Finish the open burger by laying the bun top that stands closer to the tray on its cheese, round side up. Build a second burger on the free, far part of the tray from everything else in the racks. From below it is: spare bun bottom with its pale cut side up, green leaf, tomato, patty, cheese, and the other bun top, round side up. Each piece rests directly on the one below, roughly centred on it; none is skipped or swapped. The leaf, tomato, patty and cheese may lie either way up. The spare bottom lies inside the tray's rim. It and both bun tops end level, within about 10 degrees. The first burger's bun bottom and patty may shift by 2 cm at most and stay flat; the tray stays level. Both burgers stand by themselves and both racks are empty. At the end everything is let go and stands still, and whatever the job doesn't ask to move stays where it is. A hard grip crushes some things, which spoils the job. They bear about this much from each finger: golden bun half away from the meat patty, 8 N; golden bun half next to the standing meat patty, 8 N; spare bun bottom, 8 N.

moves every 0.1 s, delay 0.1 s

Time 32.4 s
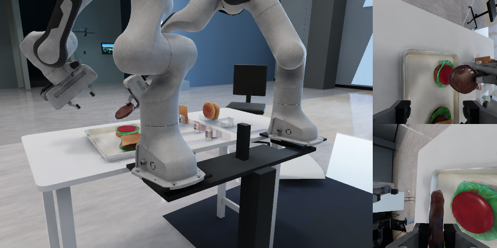C514 R438558537436557448544582535016e546446550 L402547517553579530569439540062e454425463

R498525500
R497517500
R497510500
R498503500500500501521
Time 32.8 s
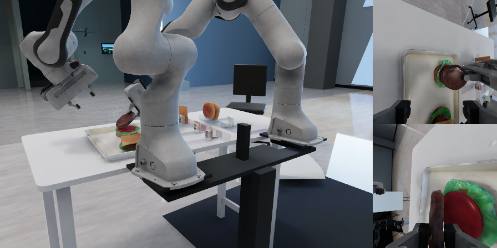C514 R438566537436557448544582535016e542451551 L402547517553579530569439540062e454425463

R499502500500500501521
R499502500500500501540
R499502500500500500528
R499501500500500500518
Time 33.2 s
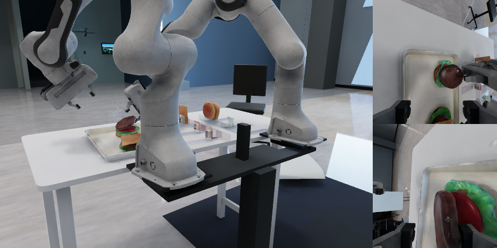C514 R438567537436556448544583536057e542451551 L402547517553579530569439540062e454425463

hold
hold
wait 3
R504500503
R508500506
